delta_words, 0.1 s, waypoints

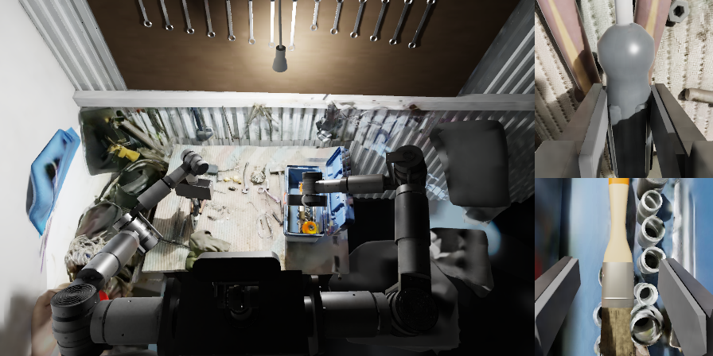R 162 1221 665, 2 89 46, 100 -1 -4, 39. L -302 1264 670, -4 99 -16, 99 1 -15, 18. Camera 1319, 0 84 54, 100 -1 0

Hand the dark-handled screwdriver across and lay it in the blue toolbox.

R up 32 away 1 tipaway 0 close 1 L right 44 up 32 away 7 tipaway 3 ccw 12 close 18
